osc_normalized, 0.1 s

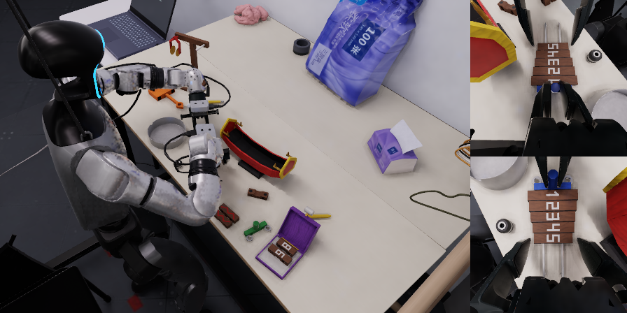R 271 0 23, 15 48 -86, 95 -30 0, 75. L 297 89 32, -21 -65 -73, -95 31 0, 14. Camera -8 -657 851, 32 58 -75, 88 -48 0

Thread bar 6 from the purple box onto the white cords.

[0.002, -0.111, 0.062, 0.002, 0.000, -0.085, -0.85, 0.000, 0.000, 0.000, 0.000, 0.000, 0.000, 1.00]
